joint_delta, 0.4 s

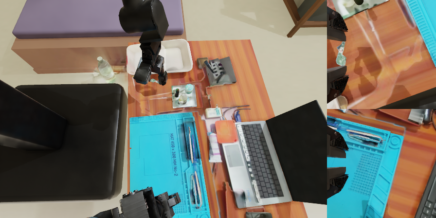R joints 6 -31 22 -96 -112 -6 -59, 346 -272 124, 25 0 -97, -92 -31 -24, 17. L joints -62 33 -126 -81 16 30 -23, 306 226 49, 0 -1 -100, -94 33 0, 47. Camera 335 -202 714, 1 39 -92, 100 -3 0

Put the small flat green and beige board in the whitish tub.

R500500500500500500500501 L500500499497501503500493
